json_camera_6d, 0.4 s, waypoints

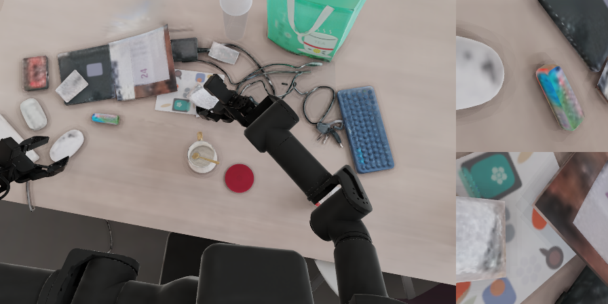R -67 -165 1183, -55 -24 80, 59 -79 17, 63. L -516 -10 1141, 48 -39 79, 74 65 -13, 86. Camera 1155, 0 -21 -98
{"right": {"position": [-0.067, -0.165, 1.183], "rotation": [-0.591, -0.571, -0.570, 0.594, -0.786, 0.171], "gripper": 0.063}, "left": {"position": [-0.516, -0.010, 1.141], "rotation": [0.465, -0.650, -0.601, 0.744, 0.655, -0.132], "gripper": 0.086}}

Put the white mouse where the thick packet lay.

{"right": {"position": [-0.068, -0.166, 1.173], "rotation": [-0.588, -0.574, -0.570, 0.597, -0.784, 0.173], "gripper": 0.082}, "left": {"position": [-0.505, -0.020, 1.166], "rotation": [0.448, -0.654, -0.609, 0.757, 0.640, -0.130], "gripper": 0.072}}
